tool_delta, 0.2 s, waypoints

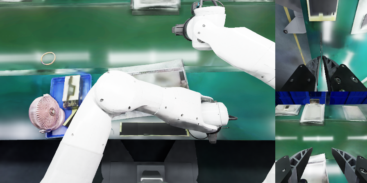R 166 575 475, 1 77 64, 100 0 -1, 56. L 277 777 117, 34 94 -1, 1 0 100, 6. Camera 832, -6 93 36, 100 6 0

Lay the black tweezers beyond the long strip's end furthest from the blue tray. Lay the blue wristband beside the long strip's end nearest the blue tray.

R500500500500500500501 L504500509500500500494
